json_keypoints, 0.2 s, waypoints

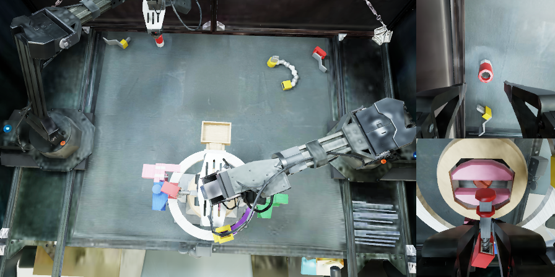R -175 14 243, 2 22 -97, -100 2 -2, 13. L 374 189 93, -1 0 -100, -100 -8 1, 50. Camera -254 -10 1008, 27 1 -96, 4 -100 0
{"right": {"points": [-177.5, -12.4, 359.7, -158.5, 14.1, 243.1, -191.3, 14.9, 242.5]}, "left": {"points": [374.6, 188.6, 213.3, 338.8, 186.5, 93.5, 408.8, 191.8, 93.1]}}

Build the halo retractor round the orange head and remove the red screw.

{"right": {"points": [-167.7, -15.1, 365.6, -155.6, 12.9, 249.1, -175.6, 13.6, 248.9]}, "left": {"points": [375.4, 188.2, 214.0, 338.9, 186.7, 94.2, 410.1, 191.3, 93.7]}}
